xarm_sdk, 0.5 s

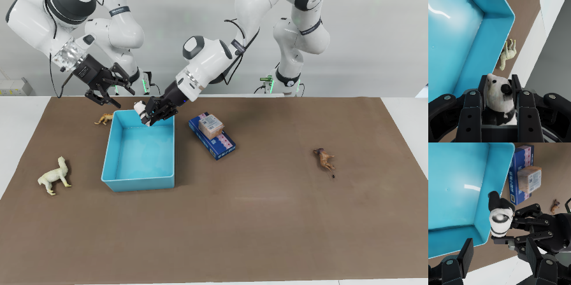R 441 -279 283, 11 62 -78, -32 76 56, 64. L 478 -214 218, 33 -75 -57, 42 -43 80, 31. Camera 1044 -27 873, -59 4 -81, 3 100 3
right.set_servo_cartesian([440.8, -278.7, 282.9, 144.1, 16.5, -169.0])
right.set_gripper_position(625)
left.set_servo_cartesian([477.7, -214.5, 218.2, 125.5, 9.8, 30.7])
left.set_gripper_position(301)

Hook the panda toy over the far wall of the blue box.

right.set_servo_cartesian([438.4, -243.1, 239.6, 149.8, 20.3, -172.6])
right.set_gripper_position(622)
left.set_servo_cartesian([476.7, -212.4, 216.0, 125.7, 9.6, 30.7])
left.set_gripper_position(3)
